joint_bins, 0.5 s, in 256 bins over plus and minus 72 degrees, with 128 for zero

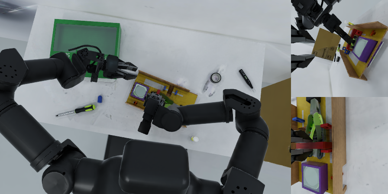R joints -66 -22 111 -116 55 30 84, 307 9 73, 35 -7 -94, 20 98 0, 14. L joints 71 127 24 -103 -93 27 41, 379 123 203, 1 -94 -33, 94 12 -31, 28. Camera 153 29 1191, 13 3 -99, 17 -98 0

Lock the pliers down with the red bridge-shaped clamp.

129 130 132 128 136 133 130 0 128 128 128 128 128 128 128 68
